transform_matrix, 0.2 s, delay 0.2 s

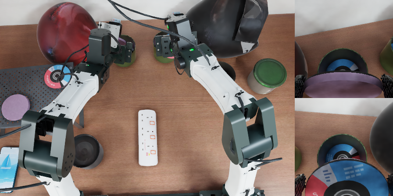R 535 -92 173, 72 7 -69, 10 -100 -1, 87. L 537 105 170, 79 -21 -57, -26 -97 1, 89. Camera 42 10 909, 36 0 -93, -4 -100 -1
right matrix: 0.692 0.096 0.715 0.535 0.061 -0.995 0.074 -0.092 0.719 -0.008 -0.695 0.173; gripper: 0.087
left matrix: 0.556 -0.257 0.790 0.537 -0.143 -0.966 -0.213 0.105 0.819 0.006 -0.574 0.170; gripper: 0.089

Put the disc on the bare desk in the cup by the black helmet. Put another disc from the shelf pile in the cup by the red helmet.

right matrix: 0.681 0.102 0.725 0.577 0.068 -0.995 0.076 -0.083 0.729 -0.003 -0.684 0.161; gripper: 0.072
left matrix: 0.310 -0.256 0.916 0.544 -0.081 -0.967 -0.243 0.108 0.947 0.001 -0.321 0.162; gripper: 0.072
